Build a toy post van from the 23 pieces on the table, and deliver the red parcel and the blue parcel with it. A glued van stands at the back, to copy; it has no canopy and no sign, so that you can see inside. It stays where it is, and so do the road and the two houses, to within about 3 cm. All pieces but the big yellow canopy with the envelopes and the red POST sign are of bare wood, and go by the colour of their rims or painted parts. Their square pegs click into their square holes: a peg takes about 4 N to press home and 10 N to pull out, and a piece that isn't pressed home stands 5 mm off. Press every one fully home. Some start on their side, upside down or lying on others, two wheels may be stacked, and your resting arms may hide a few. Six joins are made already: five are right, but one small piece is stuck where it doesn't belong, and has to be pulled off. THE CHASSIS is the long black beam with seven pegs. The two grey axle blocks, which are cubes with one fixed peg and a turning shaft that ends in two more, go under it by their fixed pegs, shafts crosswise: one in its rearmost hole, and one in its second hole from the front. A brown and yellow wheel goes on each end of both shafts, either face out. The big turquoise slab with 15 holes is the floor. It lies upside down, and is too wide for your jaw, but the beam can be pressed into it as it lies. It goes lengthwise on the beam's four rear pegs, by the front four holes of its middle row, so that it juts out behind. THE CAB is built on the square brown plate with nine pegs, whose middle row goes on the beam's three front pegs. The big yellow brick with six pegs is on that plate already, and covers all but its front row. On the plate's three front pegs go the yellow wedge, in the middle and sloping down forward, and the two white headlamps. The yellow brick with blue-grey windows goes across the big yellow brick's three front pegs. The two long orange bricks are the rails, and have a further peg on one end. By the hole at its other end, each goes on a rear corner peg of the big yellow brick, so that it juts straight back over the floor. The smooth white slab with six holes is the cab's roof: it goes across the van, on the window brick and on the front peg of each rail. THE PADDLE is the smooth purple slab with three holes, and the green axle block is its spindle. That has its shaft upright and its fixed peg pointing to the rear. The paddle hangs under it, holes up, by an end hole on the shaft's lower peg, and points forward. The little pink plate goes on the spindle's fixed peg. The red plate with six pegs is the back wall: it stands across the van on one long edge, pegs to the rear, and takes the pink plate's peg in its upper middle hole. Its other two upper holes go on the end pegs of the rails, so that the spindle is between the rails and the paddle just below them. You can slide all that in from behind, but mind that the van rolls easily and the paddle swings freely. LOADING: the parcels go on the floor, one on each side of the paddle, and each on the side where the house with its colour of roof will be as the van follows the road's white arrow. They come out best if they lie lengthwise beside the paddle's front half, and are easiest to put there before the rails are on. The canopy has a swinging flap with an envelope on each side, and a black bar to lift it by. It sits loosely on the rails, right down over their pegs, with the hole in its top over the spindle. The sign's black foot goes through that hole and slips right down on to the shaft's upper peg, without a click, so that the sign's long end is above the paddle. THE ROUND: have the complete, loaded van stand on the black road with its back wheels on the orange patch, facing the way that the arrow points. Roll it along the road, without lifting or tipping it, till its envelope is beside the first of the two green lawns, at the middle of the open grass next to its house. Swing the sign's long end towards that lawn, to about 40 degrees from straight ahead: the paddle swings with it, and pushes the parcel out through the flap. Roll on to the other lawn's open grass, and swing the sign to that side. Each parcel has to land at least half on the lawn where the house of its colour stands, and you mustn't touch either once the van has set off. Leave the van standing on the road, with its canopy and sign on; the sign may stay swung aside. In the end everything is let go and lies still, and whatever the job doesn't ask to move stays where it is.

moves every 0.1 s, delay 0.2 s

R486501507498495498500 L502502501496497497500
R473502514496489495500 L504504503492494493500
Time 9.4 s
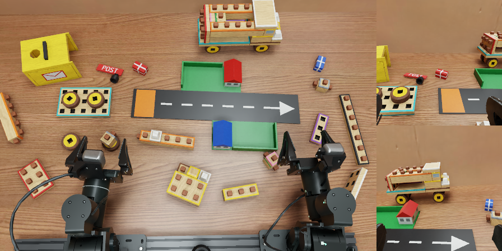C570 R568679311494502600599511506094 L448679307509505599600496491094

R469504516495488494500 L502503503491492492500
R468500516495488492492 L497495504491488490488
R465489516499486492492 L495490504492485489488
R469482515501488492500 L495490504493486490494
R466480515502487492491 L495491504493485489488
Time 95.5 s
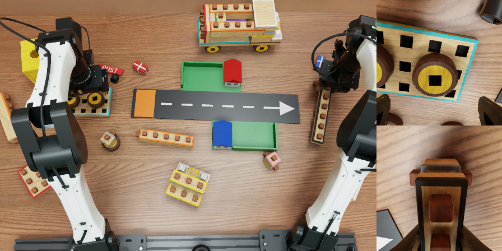C570 R602713355498600499595501470031 L428709351501600500599499516079

R500497501
R500497501
R500497501
R500497501
R500497501
R500498501
R500498501
R500498501
R501496501500501500490
R501495501500502500490
R501495502
R501497502
R501497502
R501498501
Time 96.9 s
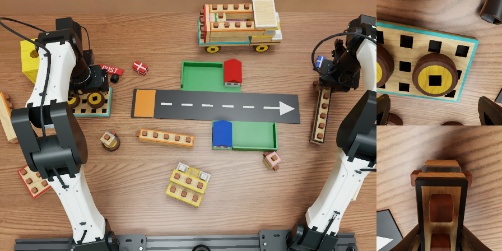C570 R602713355498600500596501471031 L428709351501600500599499516079

R501498502
hold
hold
hold
hold
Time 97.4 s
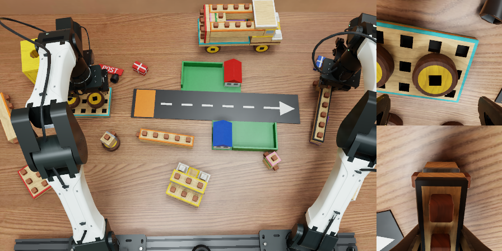C570 R602712356499600500595501470031 L428709351501600500599499516079

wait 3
R500501498
R499501497
R499502497
R499502496
R499503496
R499503495
R499503495
R499503495
R499503495
R499503496
R499501498
hold
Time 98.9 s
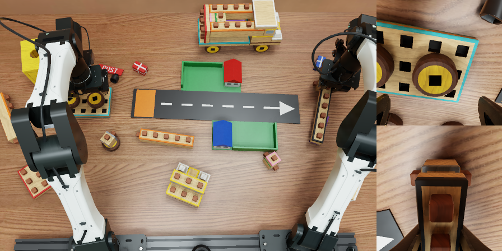C570 R601713355498600499595501469031 L428709351501600500599499516079

hold
hold
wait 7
R499498499506499495490
R498498497511499491490
R497498494507499493490
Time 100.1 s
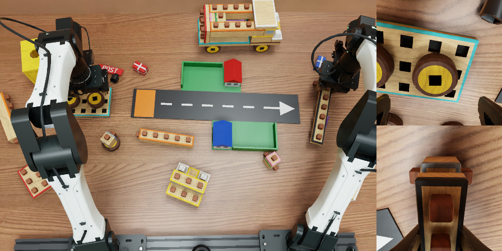C570 R602713355499600502595501469031 L428709351501600500599499516079

R499498494501500496490
R502502497
R503505498
R503505499
R502504499
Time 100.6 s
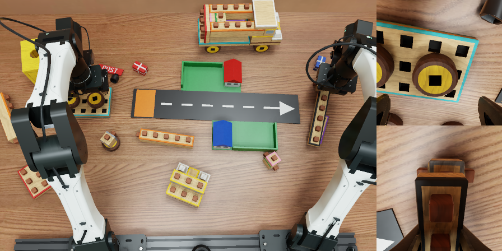C570 R600712354504600509596499471031 L428709351501600500599499516079

R502504500
R501504500
R501504500
R500504500
R500504500
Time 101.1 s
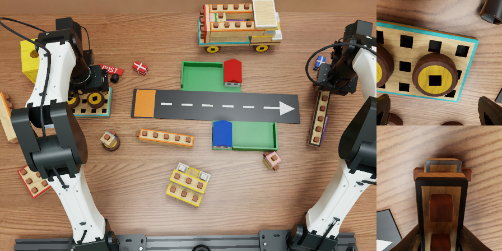C570 R601712354505599509595497470031 L428709351501600500599499516079

R500504500
R500504500
R500503500
R500503500
R500503500
R500503500
R500503500
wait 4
R502500501501501500490
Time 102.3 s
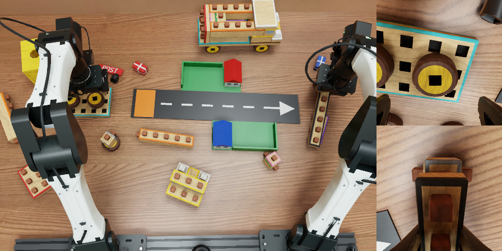C570 R601713354505600508595497470031 L428709351501600500599499516079

R503500501501503500490
R503500500
R503501499
R503501499
R503502499
R503502499
R502502499
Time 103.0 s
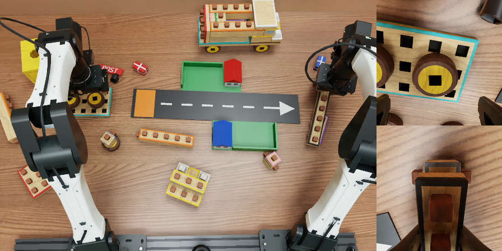C570 R601713354506599509595498469031 L428709351501600500599499516079

R502502498
R502502498
R502501498
R502501498
R501501498
hold
hold
R500501499
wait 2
R500501498
R500502498
R500502498
hold
R501500501
R501500502
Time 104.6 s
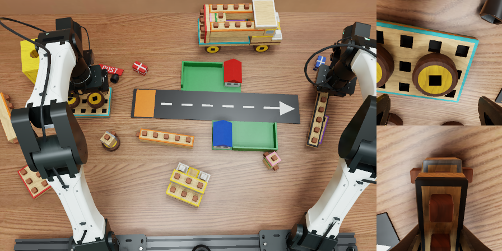C570 R601714354505600508595497468031 L428709351501600500599499516079

hold
R501501501
R501502501
R501502500
R501503500
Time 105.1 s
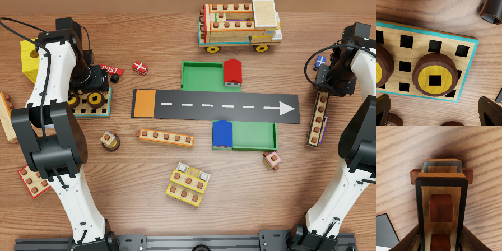C570 R601714354505599509595498468031 L428709351501600500599499516079

R500504499
R500506498499500500490
R500508497498500501490
R500508496
R500508497
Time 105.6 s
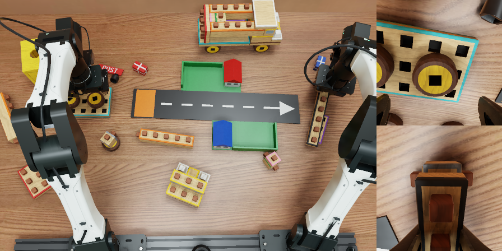C570 R601714354506599509595498468031 L428709351501600500599499516079

R500508496
R500508496
R499508496
R499508496
R499508496
R499508496
R500508496
R499508496
R499508496
R500508496
R499508496
R500502499499500500490
R500496501
R499493500500501500490
R497490500
R498491501
R498491501
R499491501
R499491501
R499491501
R499491502
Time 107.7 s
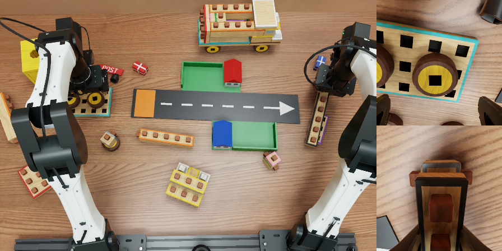C570 R601714354506599509594497467031 L428709351501600500599499516079

R500491503
R500491503
R500491503
R501491504
R501492504
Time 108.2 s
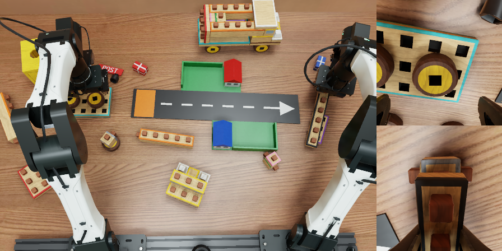C570 R601714353505600508594497467031 L428709351501600500599499516079

R501492504
R500493503
R500494502
R500495502
R500496501
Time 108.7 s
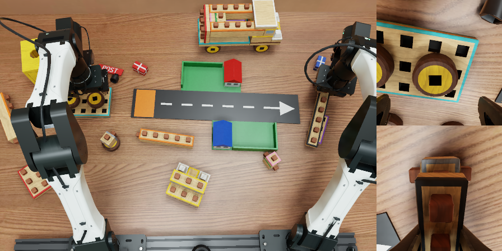C570 R601713354506600508594497467031 L428709351501600500599499516079

R500497501
hold
hold
hold
hold
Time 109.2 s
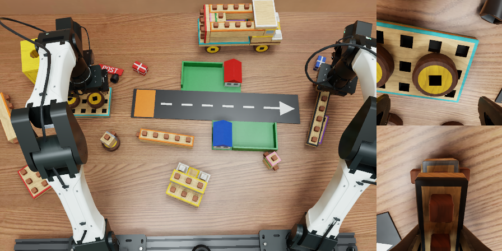C570 R601712354506599509594497467031 L428709351501600500599499516079

R499501500500500499490
R499502500501500498490
R499503500
R498504499
R497508496
R497510496
R497510496
R497511495
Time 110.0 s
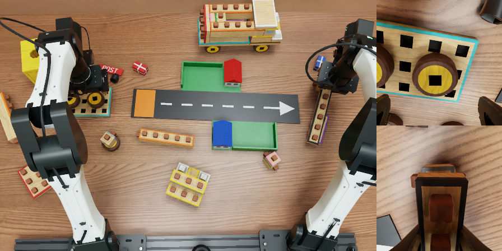C570 R601711355508599512594497466031 L428709351501600500599499516079

R496511495
R497509495
R498506497
R499503499
R500503499
R500502499
